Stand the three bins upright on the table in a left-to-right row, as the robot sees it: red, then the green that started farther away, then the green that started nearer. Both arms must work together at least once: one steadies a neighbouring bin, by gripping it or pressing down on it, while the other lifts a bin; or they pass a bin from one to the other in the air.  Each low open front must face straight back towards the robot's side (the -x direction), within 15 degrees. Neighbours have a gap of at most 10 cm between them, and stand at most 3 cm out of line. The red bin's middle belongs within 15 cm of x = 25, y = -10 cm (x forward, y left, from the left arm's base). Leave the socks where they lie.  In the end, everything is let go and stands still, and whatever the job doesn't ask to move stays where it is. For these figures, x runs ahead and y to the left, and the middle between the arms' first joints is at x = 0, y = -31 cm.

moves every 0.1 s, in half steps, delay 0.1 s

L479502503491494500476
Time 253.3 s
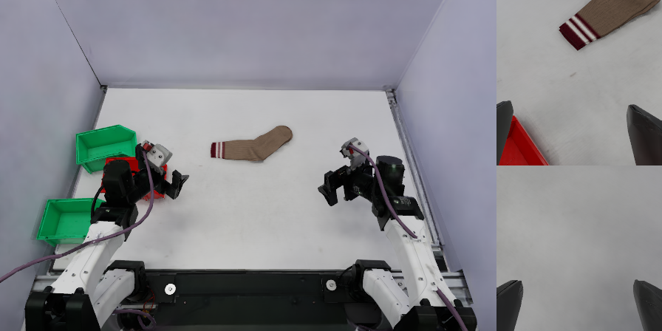C559 R563700363452552571584503555087 L453695372555525580580511441087

L458504507485488502476
L431506511474478503482
L418496517471476502500
L433492512476482502500
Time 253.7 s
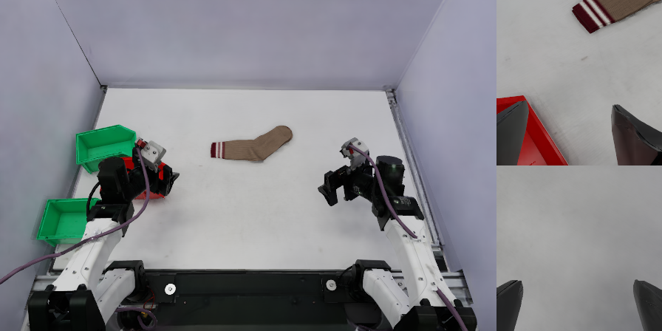C559 R563700363452552571584503555087 L446697373548533581585506448063

L430500507472482504500
L430506502470482503500
L437502503474484503500
L429502503471482502500
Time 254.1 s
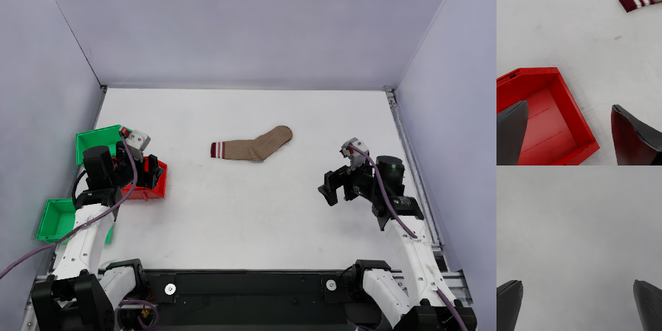C559 R563700363452552571584503555087 L434698375537545581591500459062

L426504503470480503500
L431502504472482504500
L426502503471480505500
L422506500469478506500
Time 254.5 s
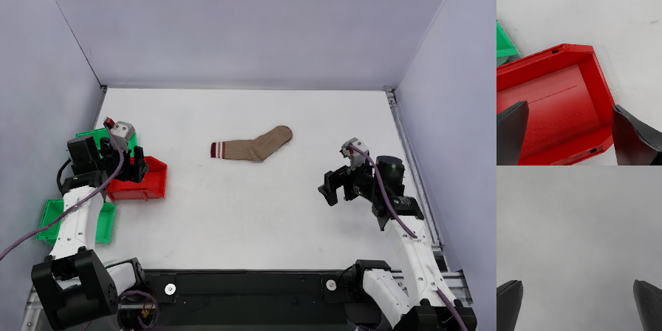C559 R563700363452552571584503555087 L423699376528557577595495469062

L429502501473480506500
L423506502471478505500
L422510500468478504500
L432506501472480504500
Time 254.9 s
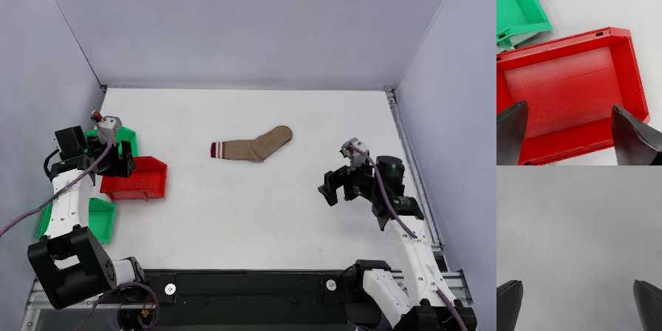C559 R563700363452552571584503555087 L412701377519568571598493481062

L434510501472480504500
L445512496475482505500
L447508500477482504500
L452508500481484504500
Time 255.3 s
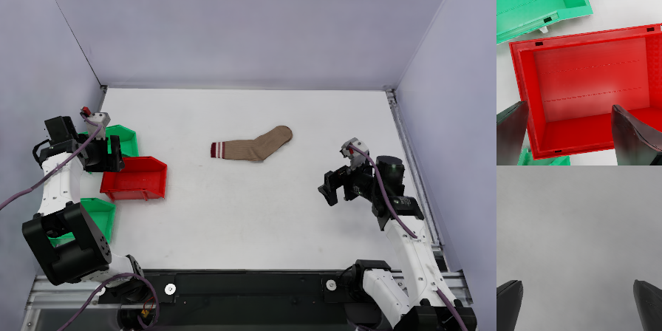C559 R563700363452552571584503555087 L403703379511578562599492492062

L461506499483486503500
L468504500485486502500
L473504501488488502500
L475504500489488501500
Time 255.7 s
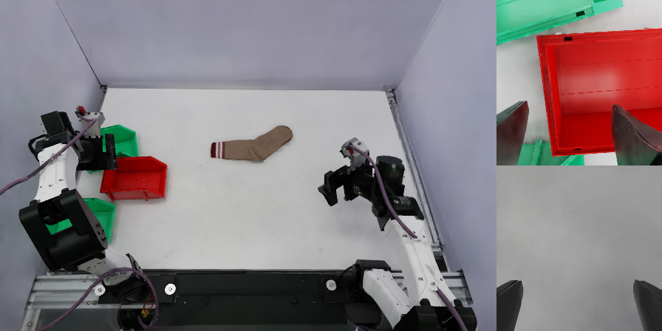C559 R563700363452552571584503555087 L398706379506583555600494498062

L477502499491488500500
L476500502491488500500
L477498504493488499500
L483496503495492498500
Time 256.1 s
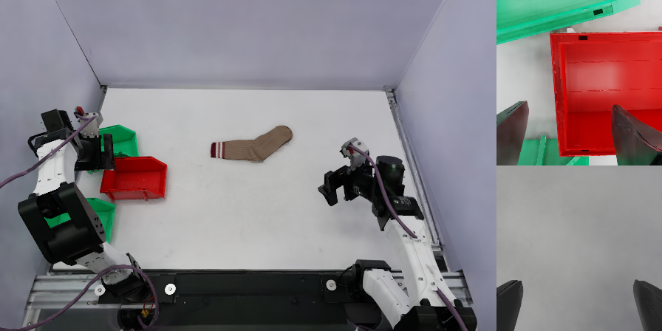C559 R563700363452552571584503555087 L395708379503586551600494503062

L488494500497494499500
L491492500
L494490501
L494490501
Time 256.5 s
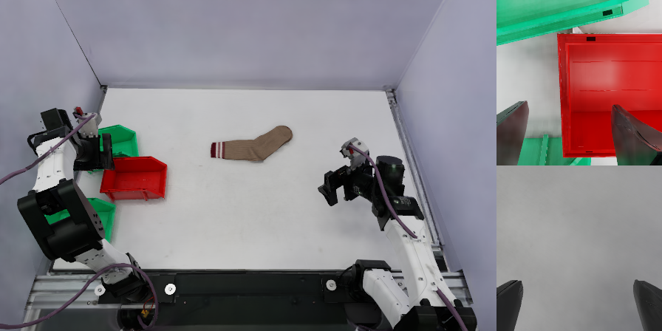C559 R563700363452552571584503555087 L394709379503587549600495504062

L494490501
L494490501
L495492503
hold
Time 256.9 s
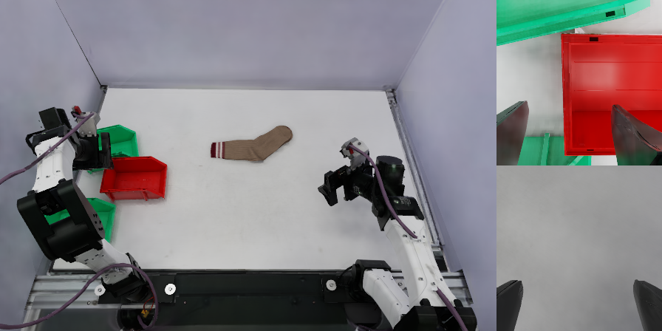C559 R563700363452552571584503555087 L393708379502587550600495505062

hold
hold
hold
hold
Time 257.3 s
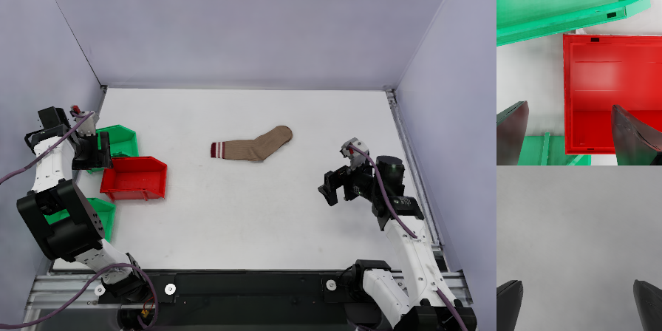C559 R563700363452552571584503555087 L393707379502587550600494506062

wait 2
L501510490
L503518480
L502538478500502500500
L503554480
L502554495505504502500
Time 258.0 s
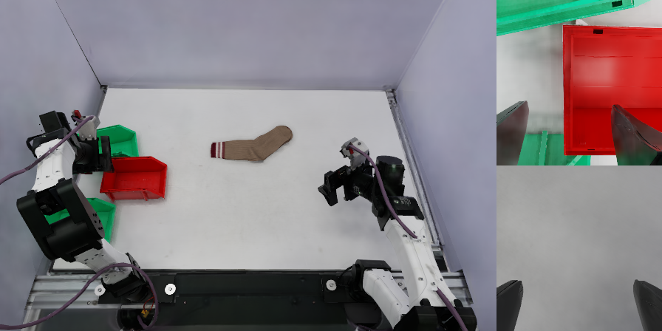C559 R563700363452552571584503555087 L393712377503588547599493507062

L500552509508506502500
L500546516509506504500
L498546517508506502500
L501542513505506502500
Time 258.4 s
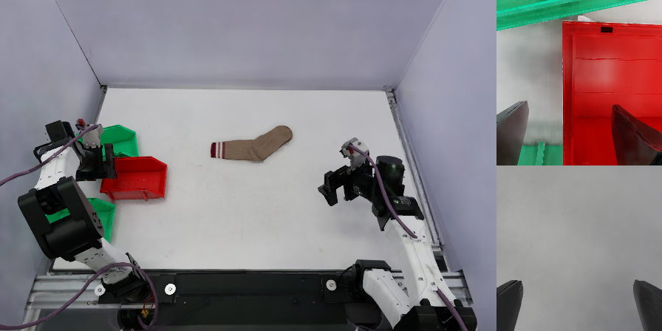C559 R563700363452552571584503555087 L393719376502588547599493508062

L504536511505506502500
L505526509505506502500
L506520506505506502500
L507516505503506501500
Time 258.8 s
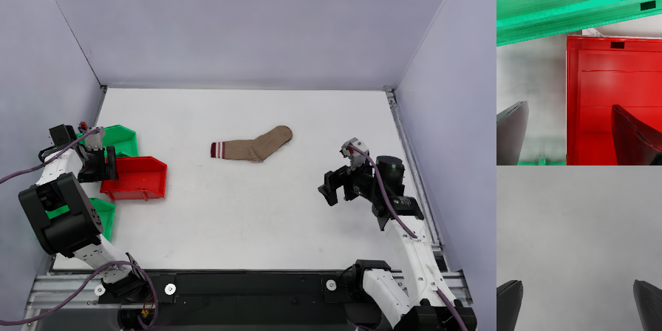C559 R563700363452552571584503555087 L393723377502588548600494508062

L508516502503506501500
L509518500502506499460
L509516500502506499460
L511516499500506500460
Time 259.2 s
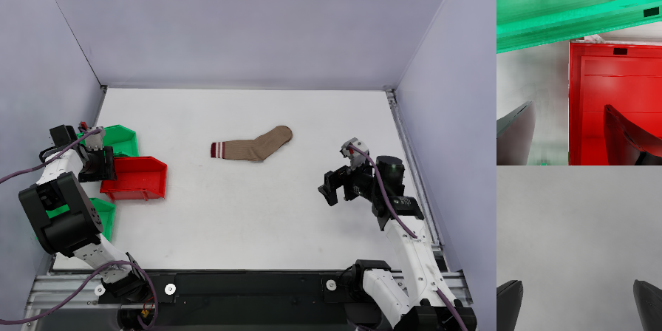C559 R563700363452552571584503555087 L392723378502587549600494508037

L511514499500506500476
L511514499500506500481
L510514497500506500492
L508514498500504500492
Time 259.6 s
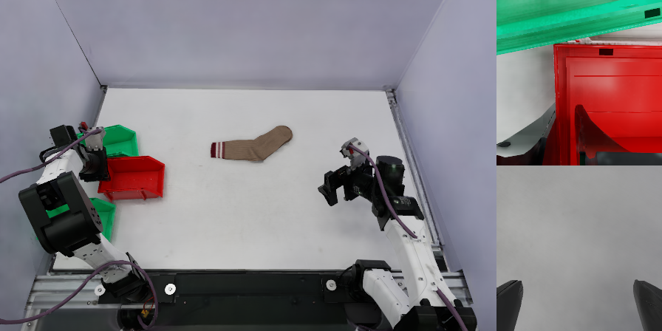C559 R563700363452552571584503555087 L392724378501587549600494507009

L508514493499504498492
L509490491
L509466488
L509450488
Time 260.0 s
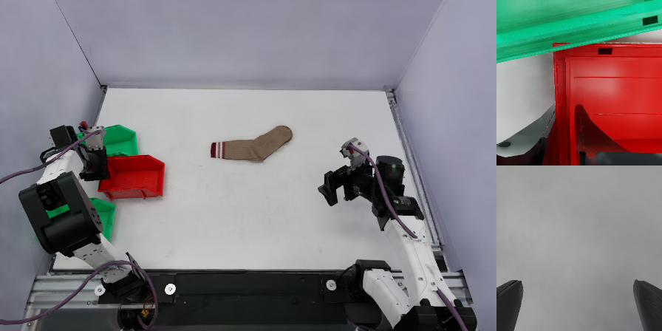C559 R563700363452552571584503555087 L392724379501586551600495506008

L509434488
L504436495
L500442504
L498450505506500503493
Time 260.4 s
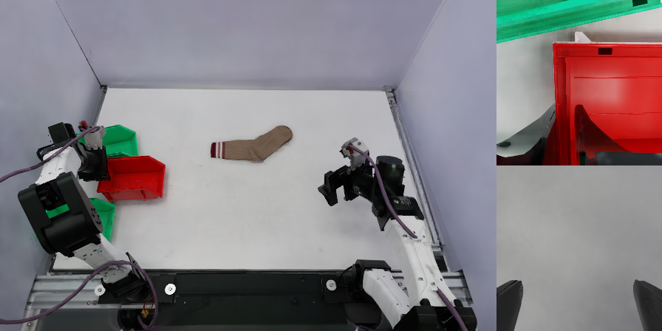C559 R563700363452552571584503555087 L393721377504589546600492506008

L499454507509500504493
L497454511509500504493
L496452514510500506493
L496458514509500504493
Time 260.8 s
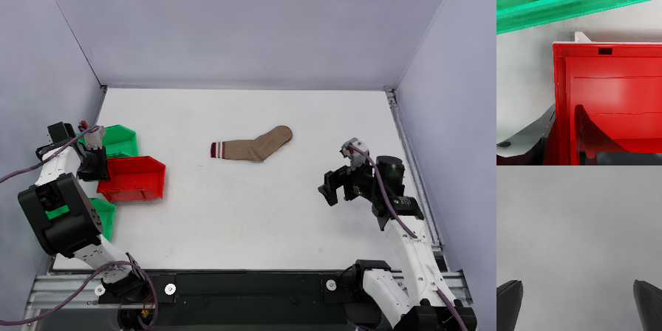C559 R563700363452552571584503555087 L394720376504589546600492506008

L497472511506500503493
L499490503
L503504498
L503506498
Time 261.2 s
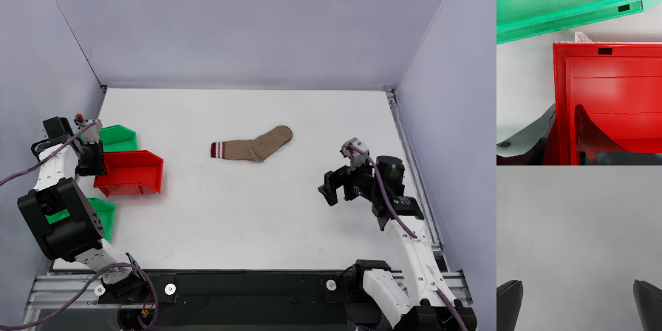C559 R563700363452552571584503555087 L393715378502587550600494505008

L500506500
L498504501
L498504501
L497504499
L498504501
L498504501
L498504501
L498504501
L516500505500508500493
L536498507502518499493
L563492515502534499493
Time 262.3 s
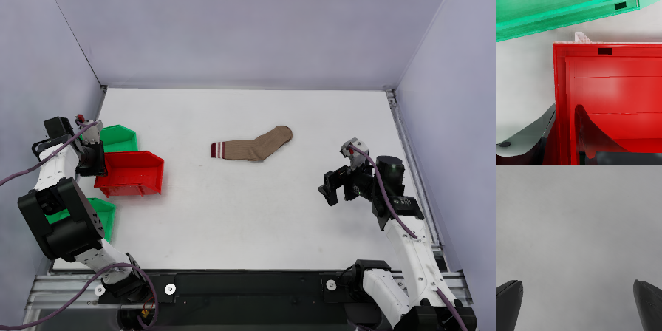C559 R563700363452552571584503555087 L394715378503587549600494504008

L585486516503546498493
L593482514503554496493
L592478513504558495493
L583476509504560495493
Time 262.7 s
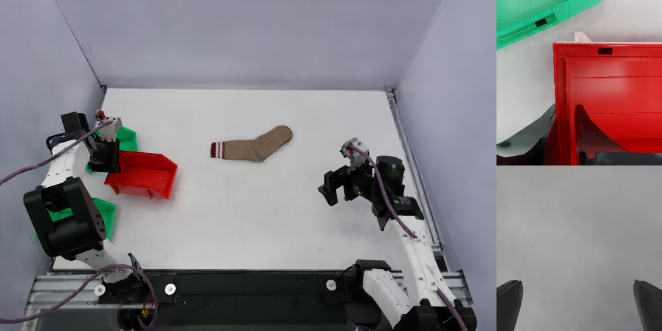C559 R563700363452552571584503555087 L405714381512587548599494485008

L577482503503560496493
L574488497502562495493
L572496494500562496493
L569502489497562495493
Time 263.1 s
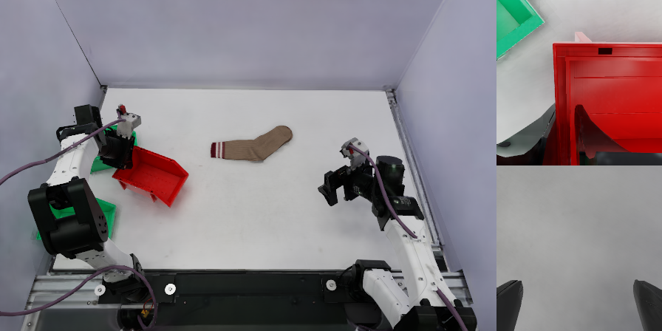C559 R563700363452552571584503555087 L415711383524586545591496459008

L567502485497562495493
L566502483496564493493
L564502483496564493493
L563504481496564493493
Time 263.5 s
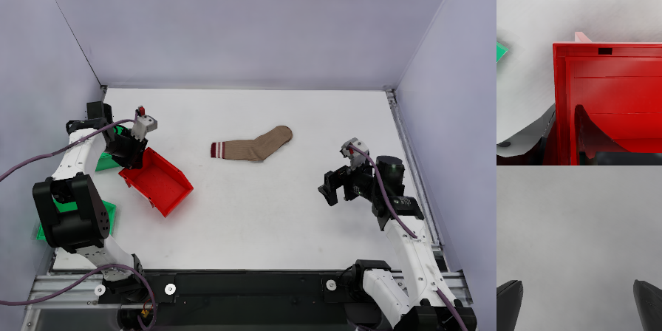C559 R563700363452552571584503555087 L423711383535587536576496436008

L563506478496564493493
L563508474496564493493
L560508473496564493493
L558510472495564491493
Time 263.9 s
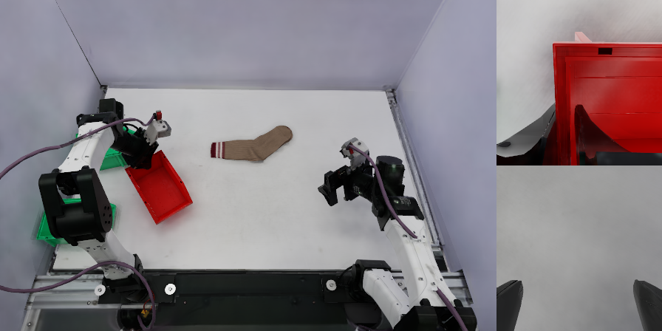C559 R563700363452552571584503555087 L431711382543587525555497417008

L556512473493562492493
L553516472493562492493
L552520471493562492493
L544530468492556491493
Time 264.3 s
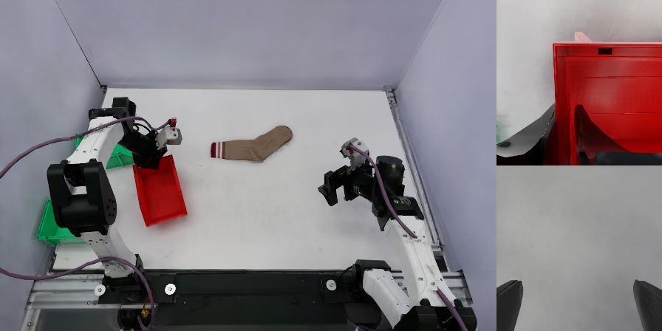C559 R563700363452552571584503555087 L437713382547587513529498404008

L536536470492546491493
L528532473492536491493
L522530474492524491493
L519528473491516491493
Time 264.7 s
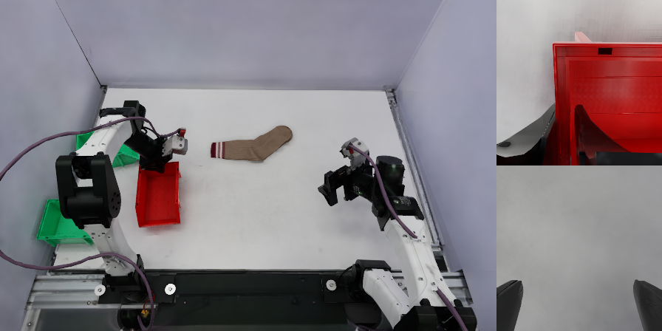C559 R563700363452552571584503555087 L440718381548588503509498400008

L517528472491510491493
L517530472488508491493
L517534472488506491493
L517534472489506492493
